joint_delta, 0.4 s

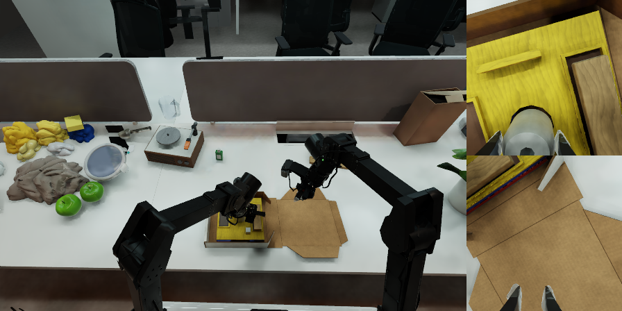R joints 18 119 104 -75 -19 -41, 366 -120 121, -9 33 -94, 85 -46 -24, 16. L joints -39 104 71 -37 -10 -21, 332 74 62, 33 -8 -94, -25 -97 -1, 36. Camera -66 76 819, 66 3 -75, 2 -100 -2

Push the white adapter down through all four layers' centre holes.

R500500500500500500501 L502515478538506500464
